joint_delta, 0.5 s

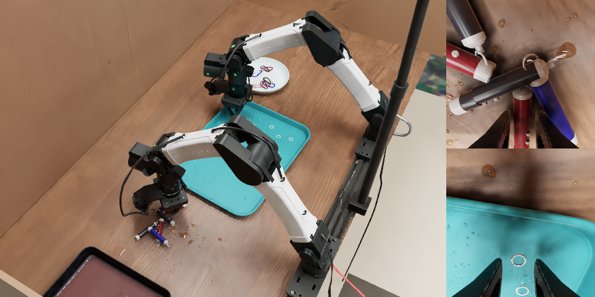R joints 15 132 103 -61 0 11, 428 -139 24, 0 -1 -100, 7 -100 1, 28. L joints 3 126 90 -54 0 -50, 409 267 13, 0 -1 -100, 79 -61 0, 21. Camera -74 849 1120, 32 -57 -76, -87 -49 0

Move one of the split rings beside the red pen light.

R501495469520499496499 L499513499504500499499
